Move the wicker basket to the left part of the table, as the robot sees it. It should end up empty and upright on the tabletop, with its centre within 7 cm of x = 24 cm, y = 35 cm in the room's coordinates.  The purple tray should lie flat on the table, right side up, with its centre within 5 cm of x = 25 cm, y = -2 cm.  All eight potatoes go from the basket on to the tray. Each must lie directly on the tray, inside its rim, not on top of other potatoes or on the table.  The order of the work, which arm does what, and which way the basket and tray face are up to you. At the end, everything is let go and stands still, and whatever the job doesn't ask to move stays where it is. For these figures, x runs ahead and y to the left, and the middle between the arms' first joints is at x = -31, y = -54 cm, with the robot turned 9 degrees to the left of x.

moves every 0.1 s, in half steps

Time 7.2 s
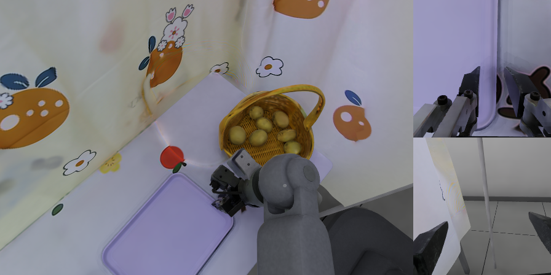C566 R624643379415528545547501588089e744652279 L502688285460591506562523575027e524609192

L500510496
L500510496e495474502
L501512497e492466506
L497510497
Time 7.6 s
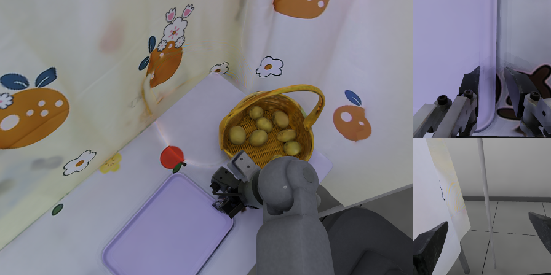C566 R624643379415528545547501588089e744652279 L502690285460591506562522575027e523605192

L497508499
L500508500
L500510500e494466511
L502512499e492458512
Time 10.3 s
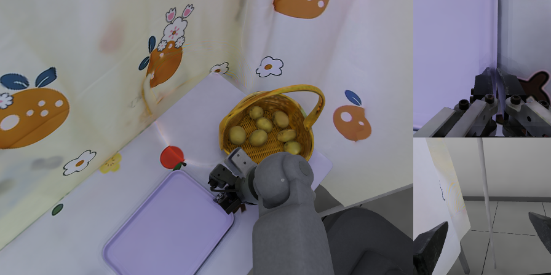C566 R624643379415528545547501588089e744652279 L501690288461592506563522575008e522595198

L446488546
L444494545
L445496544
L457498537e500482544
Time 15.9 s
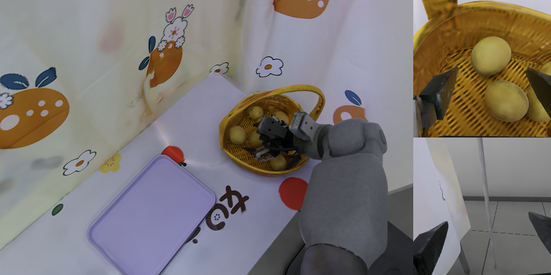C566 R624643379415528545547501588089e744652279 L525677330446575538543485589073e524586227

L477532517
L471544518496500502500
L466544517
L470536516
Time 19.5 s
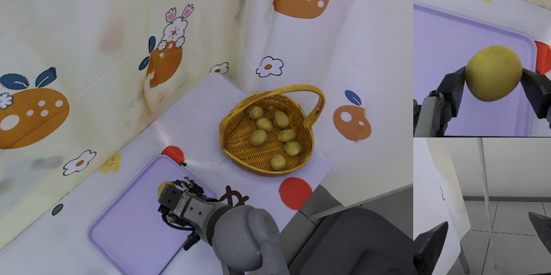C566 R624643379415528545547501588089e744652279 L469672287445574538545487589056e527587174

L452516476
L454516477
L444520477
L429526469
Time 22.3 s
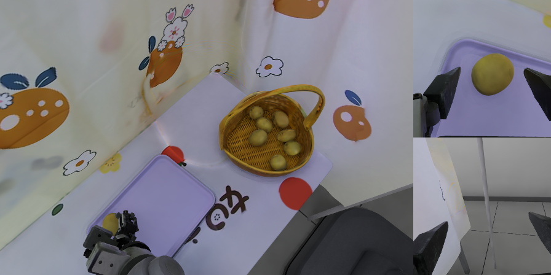C566 R624643379415528545547501588089e744652279 L435678268444574537543487589069e528592171

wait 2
L523490512
L542480520
L558476535
L561476538
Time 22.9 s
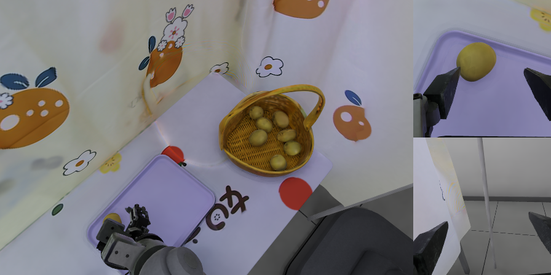C566 R624643379415528545547501588089e744652279 L443676272444575536542488590069e529591170

L564480539
L564482539
L566484538500504500500
L568484539
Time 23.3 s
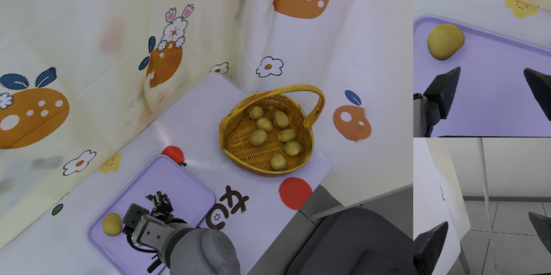C566 R624643379415528545547501588089e744652279 L455673278445575537543488589069e529591170

L543488527e501514497
L544490529500510500500e502516495
L555494530498516501500
L568492535496520502500
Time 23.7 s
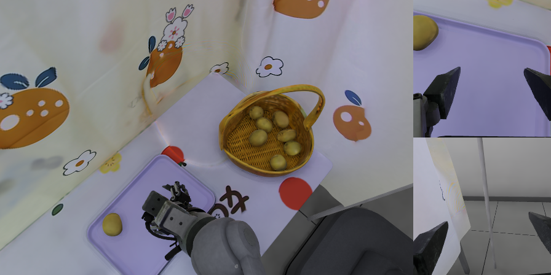C566 R624643379415528545547501588089e744652279 L466671285448575540550489586069e529592170

L545492521498512501500
L543492522498512501505
L554492526496518502505
L568490533496522502500
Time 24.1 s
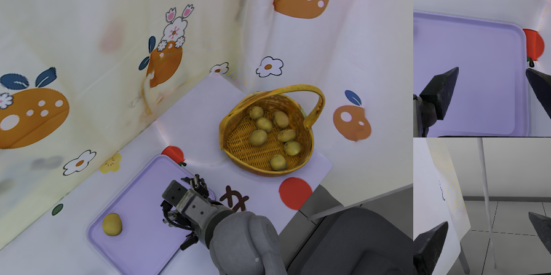C566 R624643379415528545547501588089e744652279 L476670289452576544559492580073e529592170

L545494521498514501500
L546494523498516501500
L557496529497522503500
L569494537496524502500
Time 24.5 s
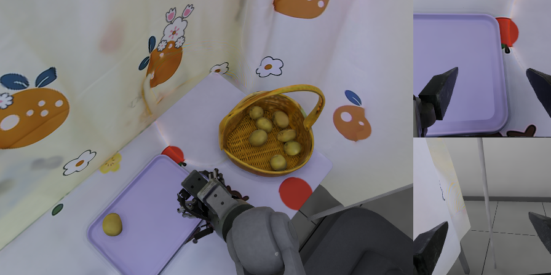C566 R624643379415528545547501588089e744652279 L486669294457576548569494572074e529591170

L548496524498516501500
L544494524498516501500e496506506
L556498527496520502500
L568498535496524502500
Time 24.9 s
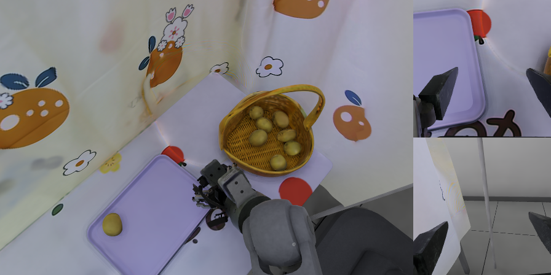C566 R624643379415528545547501588089e744652279 L497669300463577552578497562074e528592172

L548498524498516501500
L544498524498516501506
L555500530496520502506
L569500537496524502500
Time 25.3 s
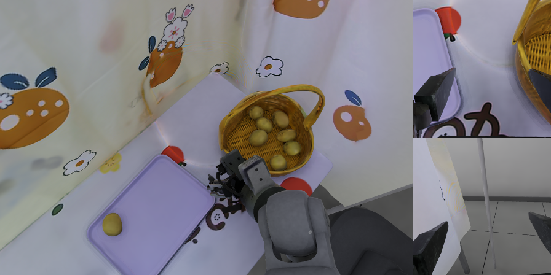C566 R624643379415528545547501588089e744652279 L508669305469578554586498551078e527591176

L546500523498516501500
L541500523498514501500e491482524
L551504530496516502500e489478534
L566504538496522502500
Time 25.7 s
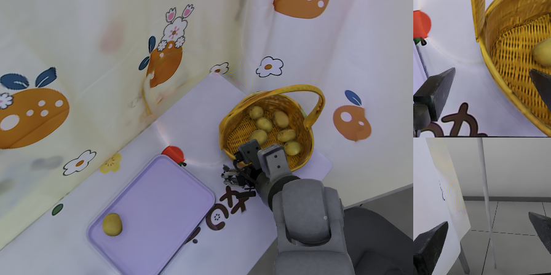C566 R624643379415528545547501588089e744652279 L518670311475579556591500541079e525589181

L544502524498514501500
L539506524498510501500
L545510532498510501500
L554510537498512501500e489482553
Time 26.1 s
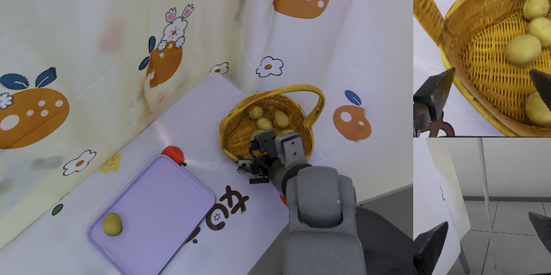C566 R624643379415528545547501588089e744652279 L527671317479580557594501533079e523589188

L540510526498508501500e493476543
L525510522
L518512520
L517512519
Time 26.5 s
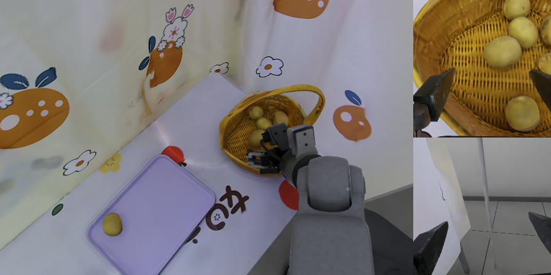C566 R624643379415528545547501588089e744652279 L533673321481580557595502530079e522586196

L513512514
L509508511e498482525
L507508510e500478524
L503504512
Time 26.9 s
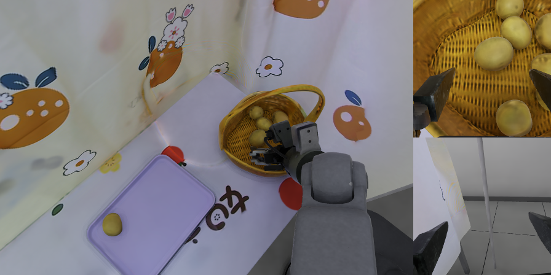C566 R624643379415528545547501588089e744652279 L536675323481580557595502530079e522584200

L505506511
L505506511
L502504505
Le501488506
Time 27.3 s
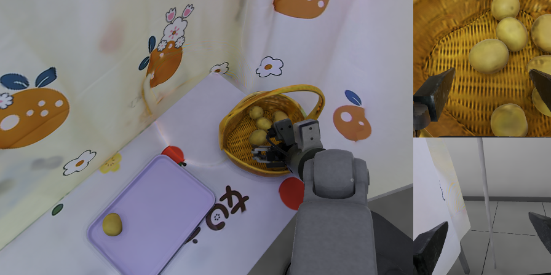C566 R624643379415528545547501588089e744652279 L537676325481580557595502530079e521584202

Le500488504
L496498502
hold
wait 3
L495516513
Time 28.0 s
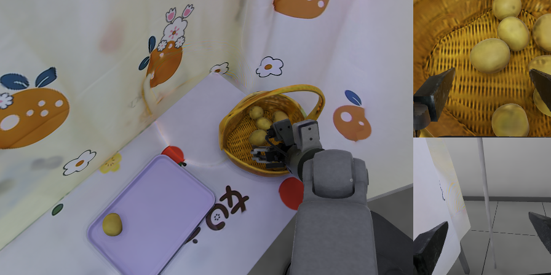C566 R624643379415528545547501588089e744652279 L537676325481580557595502530079e521584204

L491534524499502498500
L488548527
L482550528
L487542525
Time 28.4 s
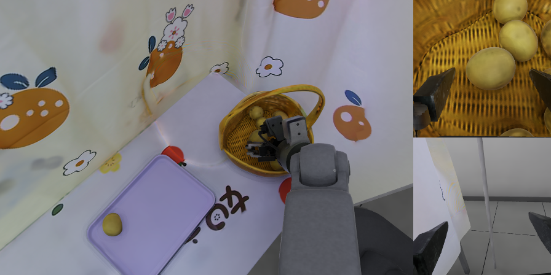C566 R624643379415528545547501588089e744652279 L535684331482580557596501529079e521587210

L490534518
L495520509498500501460
L496510502498500501460
L500504500498500501469
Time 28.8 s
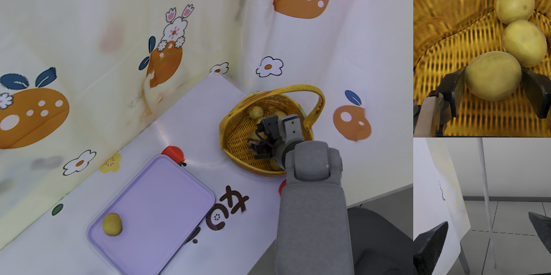C566 R624643379415528545547501588089e744652279 L534687333482580556596501529056e521588212

L499504498500500500484
L498480490500500500484
L495456480500500500484
L484426465
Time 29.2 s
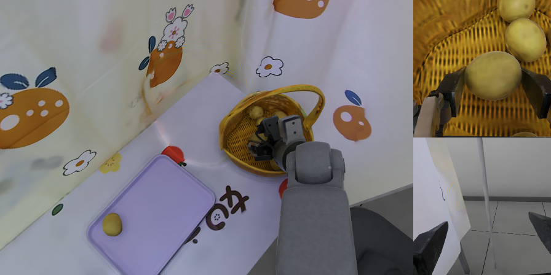C566 R624643379415528545547501588089e744652279 L533682330482581556596502529056e522586208

L475408454
L455412444
L442422439
L434450446
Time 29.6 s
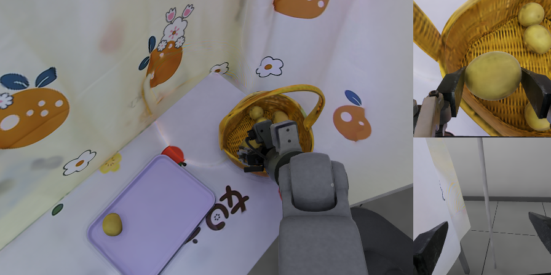C566 R624643379415528545547501588089e744652279 L523667319482581556596501529056e523579192

L437472458e514474448
L441486461e513474461
L452488471
L449496475
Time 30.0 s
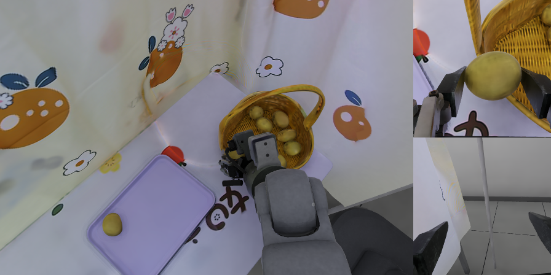C566 R624643379415528545547501588089e744652279 L514664312482581556596501529056e525575183

L443504475
L422506467e507486481
L446504478e506476495
L447506480
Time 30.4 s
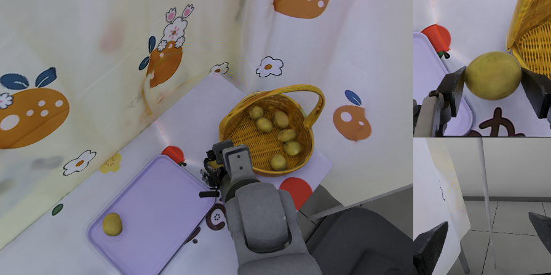C566 R624643379415528545547501588089e744652279 L503666307482581556596501529056e527574181

L441512481
L426516476
L445512481
L448516482e500488509
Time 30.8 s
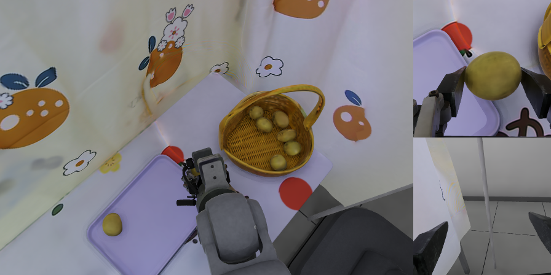C566 R624643379415528545547501588089e744652279 L492668304482581557596501529056e527574180

L440520483e498486516
L421522476
L444512483
L450516485
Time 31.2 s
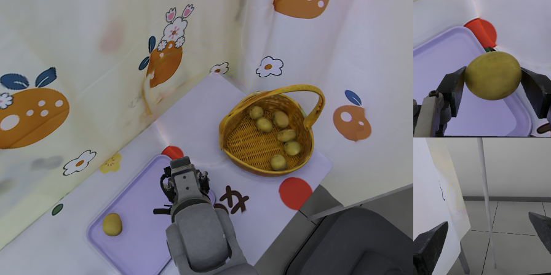C566 R624643379415528545547501588089e744652279 L481672300482580557596501529056e526573183

L444522483
L426528476
L446520483
L451518483
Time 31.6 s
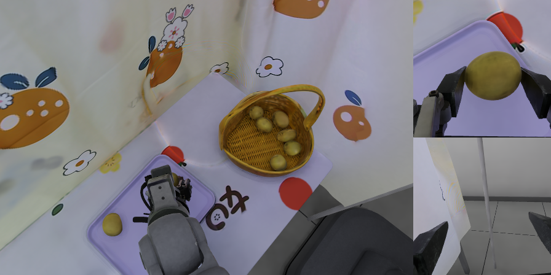C566 R624643379415528545547501588089e744652279 L470676297482581556596501529056e525575186

L443522482
L427528474
L447520480
L451520478
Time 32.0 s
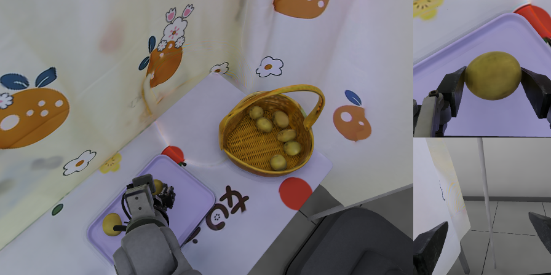C566 R624643379415528545547501588089e744652279 L460680294482580557596501529056e524577190

L446524478
L439528473
L447526471
L458524475
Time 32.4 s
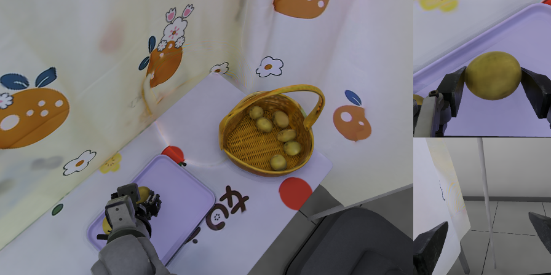C566 R624643379415528545547501588089e744652279 L450685289482580557596501529056e522581194

L470522483
L481518487
L494510496500500500514
L497506499500500500514
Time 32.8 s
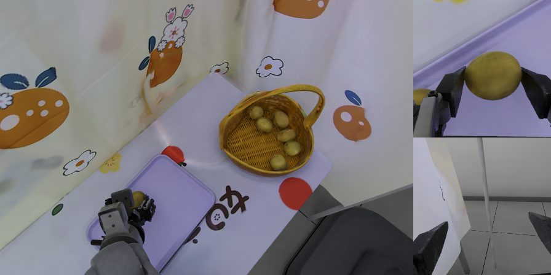C566 R624643379415528545547501588089e744652279 L447688287482580557596501529061e522583195

L500504500498500501512
L500500500498500501505
L501484497
L504470494
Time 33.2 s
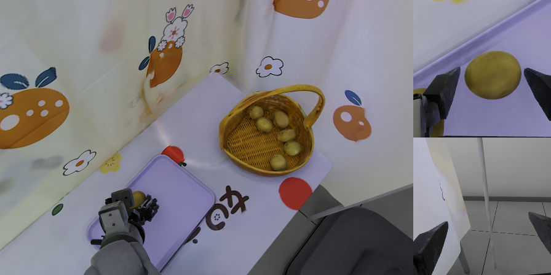C566 R624643379415528545547501588089e744652279 L447687287481581556596502529069e522582195

L504450489
L506440484e510482458
L505460491e506492469
L504482505
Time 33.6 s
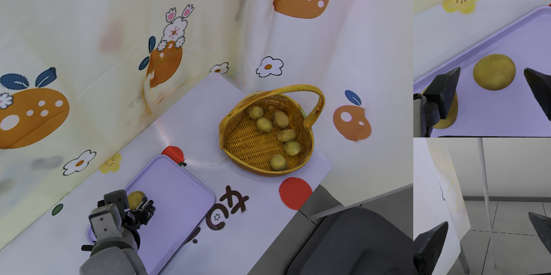C566 R624643379415528545547501588089e744652279 L447678284481581556595502530069e523579189

L506500504
hold
hold
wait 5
L520482506
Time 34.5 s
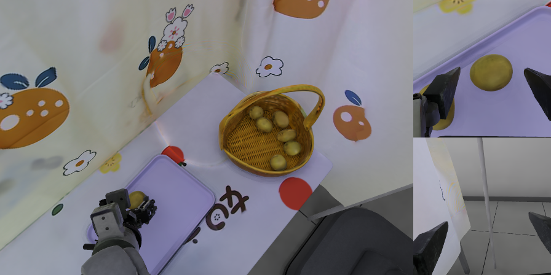C566 R624643379415528545547501588089e744652279 L448678285481581556596502529069e524579188

L542464514
L560462526
L570472530
L575480530
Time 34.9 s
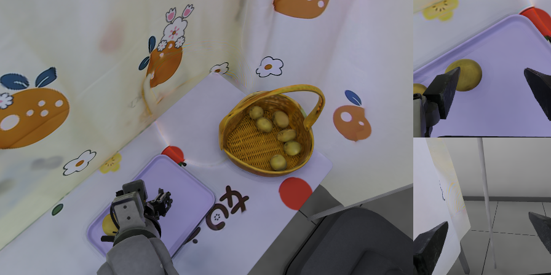C566 R624643379415528545547501588089e744652279 L459672289481581555595502530069e526575183

L548486518
L548490518502506499500
L555492519502508499500
L571490527504510498500
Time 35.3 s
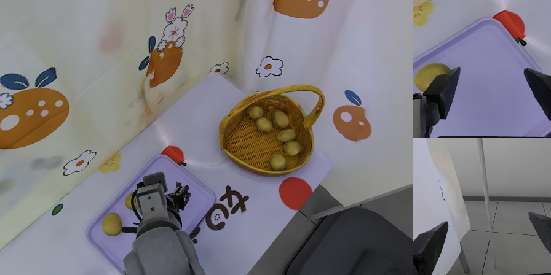C566 R624643379415528545547501588089e744652279 L470670293484581557597501526069e527574180

L548492518503508501500
L549494515503508501500
L557492520503512501500
L573490526502516499500e505486496
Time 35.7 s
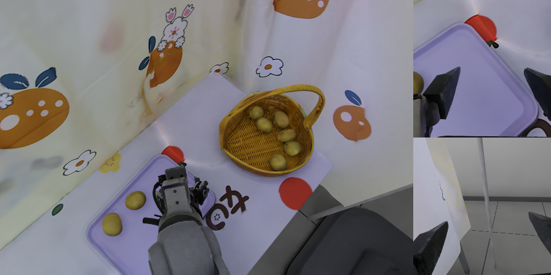C566 R624643379415528545547501588089e744652279 L481669296488580559598501519069e528574177

L548492518502510499500e503484501
L547494516503510501500
L557494520503512501500
L571492527503516501500
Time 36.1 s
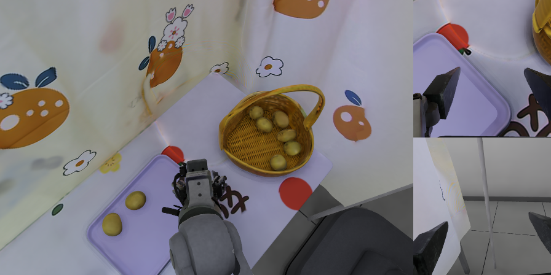C566 R624643379415528545547501588089e744652279 L493668300493579561599501510069e528572177

L543494518503510501500
L545494521502510499500
L554494528503514501500
L571492536504518500500
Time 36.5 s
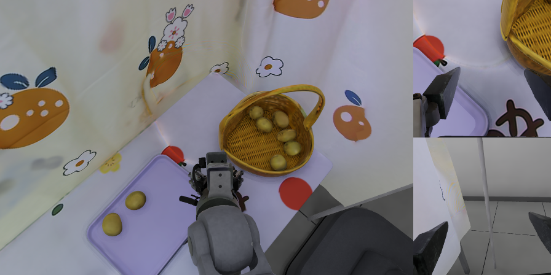C566 R624643379415528545547501588089e744652279 L503667305498578563600501502069e528571179

L545496521502510499500
L542498525502510499500
L552500533503514501500
L566500540503518501500
